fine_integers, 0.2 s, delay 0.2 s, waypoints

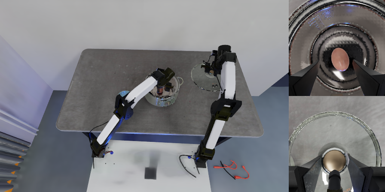R 484 -372 220, 39 -7 -92, -15 -99 1, 45. L 428 -50 117, 43 -2 -90, -21 -97 -8, 65. Camera -164 21 987, 51 3 -86, 5 -100 -1
48352,-37246,21958,30312,-2190,6271,4485,42813,-4993,11667,-30173,3524,-6864,6502

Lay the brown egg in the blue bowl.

48478,-37171,22362,30355,-2071,6555,0,43249,-5774,8067,-30338,2699,-6720,6506
